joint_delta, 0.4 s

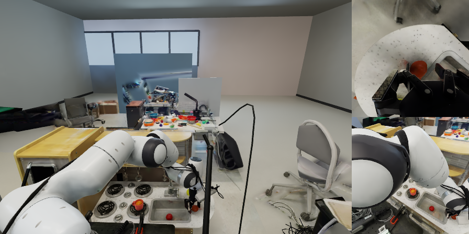R joints -25 70 -10 -78 14 145 -81, 569 -378 20, -4 -1 -100, -65 76 2, 70. Camera -281 -329 884, 95 7 -30, 8 -100 0

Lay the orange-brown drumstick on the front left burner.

R484516515524503510477499
